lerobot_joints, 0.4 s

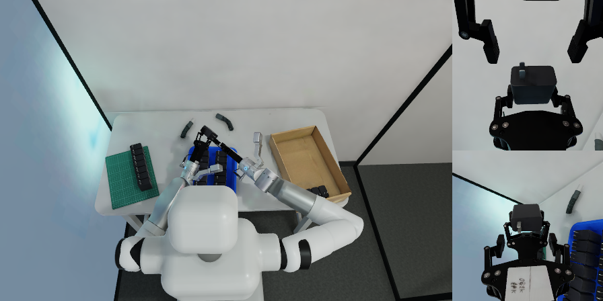R joints 42 55 -60 -124 122 -11 -16, 463 -14 269, 72 69 -9, 27 -40 -87, 70. L joints -8 18 31 -99 58 1 20, 521 46 259, 81 -39 43, 27 -41 -87, 56. Camera -164 -40 1218, 53 0 -85, 0 -100 0
{"right_j1.pos": 42.0, "right_j2.pos": 55.0, "right_j3.pos": -60.3, "right_j4.pos": -124.3, "right_j5.pos": 121.7, "right_j6.pos": -10.6, "right_j7.pos": -16.3, "right_grip.pos": 100, "left_j1.pos": -8.3, "left_j2.pos": 18.0, "left_j3.pos": 31.5, "left_j4.pos": -99.0, "left_j5.pos": 58.3, "left_j6.pos": 1.0, "left_j7.pos": 19.9, "left_grip.pos": 81}

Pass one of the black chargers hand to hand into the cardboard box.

{"right_j1.pos": 41.9, "right_j2.pos": 54.8, "right_j3.pos": -60.2, "right_j4.pos": -124.3, "right_j5.pos": 121.6, "right_j6.pos": -10.7, "right_j7.pos": -16.5, "right_grip.pos": 100, "left_j1.pos": -8.3, "left_j2.pos": 18.1, "left_j3.pos": 31.6, "left_j4.pos": -99.1, "left_j5.pos": 58.1, "left_j6.pos": 0.7, "left_j7.pos": 19.9, "left_grip.pos": 61}
